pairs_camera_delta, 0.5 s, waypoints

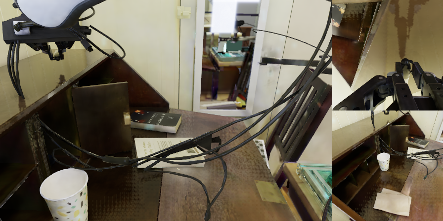R -292 -150 636, -18 45 87, -95 13 -27, 21. Camera 428, 0 -91 -41

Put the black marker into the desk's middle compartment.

position x=+60 y=-25 z=-27 rotation rx=-8.8 ry=-17.6 rz=-23.5 grip=-21
